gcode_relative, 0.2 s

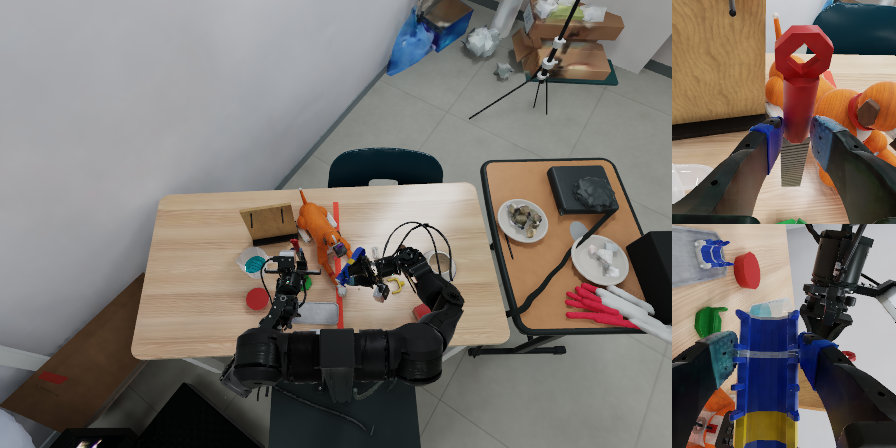R 265 -21 166, -17 95 -25, 14 28 95, 38. L 360 122 168, 95 -10 -28, -8 -99 8, 17. Camera -122 -6 1276, 46 1 -89, -2 -100 -1

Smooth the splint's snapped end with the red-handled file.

T1 G91 G1 X0.0 Y0.0 Z0.0 A0.0 B0.0 C0.0 S0.0
T2 G91 G1 X-19.0 Y-17.3 Z6.9 A-2.3 B0.1 C-5.6 S0.0
